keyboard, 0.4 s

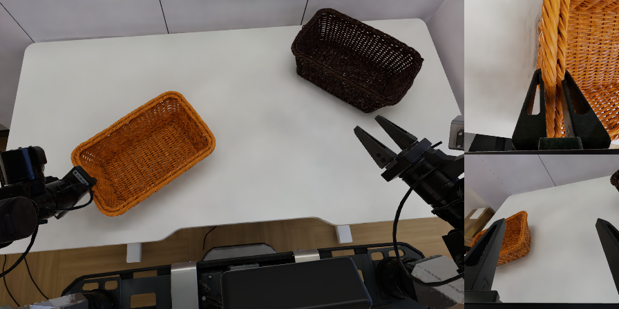R 238 473 229, -61 6 79, 70 51 50, 85. L -311 657 182, 13 87 48, 73 -41 55, 15. Camera 740, 0 93 36, 100 0 0

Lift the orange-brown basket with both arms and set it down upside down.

R> a42 f10 w40 k7 q8 j6 x8 L> d7 f3 w38 e11 x15
